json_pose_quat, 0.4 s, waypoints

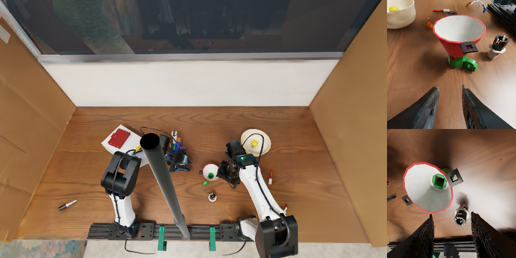R 220 -166 151, 12 26 -96, -39 -88 -29, 45. L 292 -5 88, -16 -87 -46, -98 18 0, 25. Camera -91 -44 1017, 55 2 -83, 1 -100 -1
{"right": {"position": [0.220, -0.166, 0.151], "rotation": [0.142, -0.968, 0.205, -0.034], "gripper": 0.045}, "left": {"position": [0.292, -0.005, 0.088], "rotation": [0.398, 0.550, -0.655, 0.331], "gripper": 0.025}}

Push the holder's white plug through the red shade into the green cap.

{"right": {"position": [0.192, -0.143, 0.149], "rotation": [0.096, -0.981, -0.166, -0.029]}, "left": {"rotation": [0.399, 0.550, -0.655, 0.331], "gripper": 0.026}}
